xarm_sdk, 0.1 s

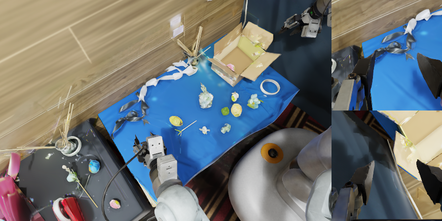R 444 -339 225, 38 -5 -92, 58 79 20, 54. L 445 431 238, 85 -15 -50, -33 -90 -28, 51. Camera 192 471 897, 38 -22 -90, -61 -79 -6
right.set_servo_cartesian([443.9, -339.3, 225.3, 167.8, 19.1, 139.5])
right.set_gripper_position(493)
left.set_servo_cartesian([445.2, 431.0, 237.7, -150.6, -55.0, -44.7])
left.set_gripper_position(470)

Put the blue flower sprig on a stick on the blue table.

right.set_servo_cartesian([443.9, -339.3, 225.1, 167.7, 19.2, 139.5])
left.set_servo_cartesian([452.3, 462.0, 226.6, -148.1, -48.9, -47.2])
left.set_gripper_position(460)
